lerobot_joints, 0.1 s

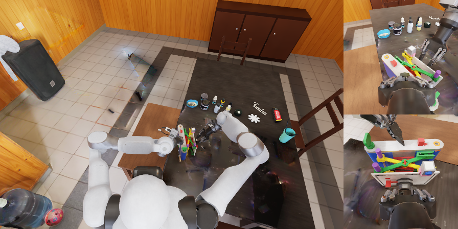R joints -126 -47 61 68 64 13 -68, 527 -270 65, -5 50 -86, 100 9 0, 36. L joints -24 -70 62 -108 -121 22 -63, 512 -157 135, 60 -41 -69, -56 -83 0, 0. Camera -119 -62 1162, 63 -1 -77, 1 -100 2
{"right_j1.pos": -125.9, "right_j2.pos": -47.4, "right_j3.pos": 60.7, "right_j4.pos": 68.2, "right_j5.pos": 63.7, "right_j6.pos": 13.0, "right_j7.pos": -67.9, "right_grip.pos": 40, "left_j1.pos": -23.9, "left_j2.pos": -70.4, "left_j3.pos": 62.5, "left_j4.pos": -107.5, "left_j5.pos": -120.7, "left_j6.pos": 22.1, "left_j7.pos": -62.8, "left_grip.pos": 0}

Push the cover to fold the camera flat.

{"right_j1.pos": -125.8, "right_j2.pos": -46.6, "right_j3.pos": 60.3, "right_j4.pos": 67.7, "right_j5.pos": 63.7, "right_j6.pos": 13.2, "right_j7.pos": -68.3, "right_grip.pos": 0, "left_j1.pos": -23.3, "left_j2.pos": -70.6, "left_j3.pos": 63.0, "left_j4.pos": -107.2, "left_j5.pos": -121.4, "left_j6.pos": 22.5, "left_j7.pos": -63.0, "left_grip.pos": 0}
